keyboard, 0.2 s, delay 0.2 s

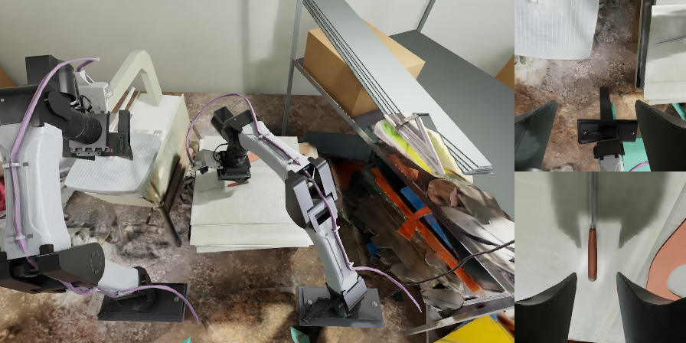R -50 753 449, -27 96 -6, -26 -1 97, 43. L -337 528 372, 1 89 46, 100 -1 1, 87. Camera 811, 1 85 53, 100 -1 0

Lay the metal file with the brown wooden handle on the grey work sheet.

R> a1 f6 x1
